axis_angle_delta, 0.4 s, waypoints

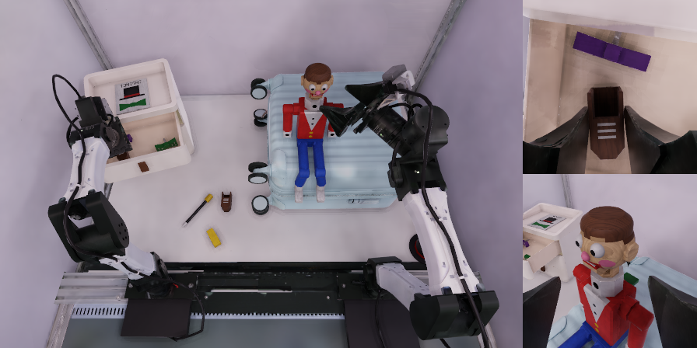R 314 -173 451, 71 68 20, 69 -72 0, 84. L 370 446 196, 58 29 -76, 44 -90 -1, 31. Camera -198 -24 971, 52 4 -85, 1 -100 -4

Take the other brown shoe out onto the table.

right position: 0.0 0.0 0.0; rotation: -0.58 -0.81 -0.03 0.1; gripper: 8.5
left position: -1.8 -1.0 5.1; rotation: -0.92 0.38 0.13 0.7; gripper: 0.0
